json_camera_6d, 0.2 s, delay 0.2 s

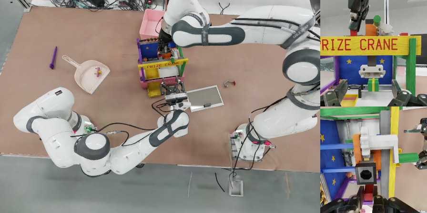R -4 -298 931, -28 33 90, 15 94 -30, 16. L 59 -174 1025, -17 -96 22, 98 -16 6, 75. Camera 1090, 1 -32 -95
{"right": {"position": [-0.004, -0.298, 0.931], "rotation": [0.949, -0.047, 0.313, 0.147, 0.941, -0.304], "gripper": 0.016}, "left": {"position": [0.059, -0.174, 1.025], "rotation": [0.019, -0.224, -0.974, 0.985, -0.165, 0.057], "gripper": 0.075}}

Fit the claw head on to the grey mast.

{"right": {"position": [-0.004, -0.298, 0.931], "rotation": [0.949, -0.046, 0.313, 0.146, 0.941, -0.304], "gripper": 0.042}, "left": {"position": [0.059, -0.174, 1.026], "rotation": [0.020, -0.227, -0.974, 0.984, -0.165, 0.059], "gripper": 0.076}}
